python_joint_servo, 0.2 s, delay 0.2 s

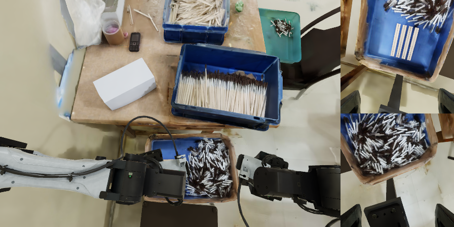R joints 87 49 44 -72 9 11, 33 -180 147, 16 21 -96, 96 -26 11, 73. L joints -92 71 54 -66 -10 -19, 19 113 143, 16 -14 -98, -94 -31 -11, 75. Camera 8 58 729, 33 6 -94, 7 -100 -3
right.servo_j([1.526, 0.862, 0.767, -1.250, 0.157, 0.190])
right.gripper.move(0.073)
left.servo_j([-1.611, 1.236, 0.944, -1.145, -0.169, -0.340])
left.gripper.move(0.075)

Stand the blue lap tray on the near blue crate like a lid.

right.servo_j([1.797, 0.956, 0.649, -1.087, 0.212, 0.268])
right.gripper.move(0.066)
left.servo_j([-1.799, 1.376, 0.877, -0.981, -0.203, -0.404])
left.gripper.move(0.067)
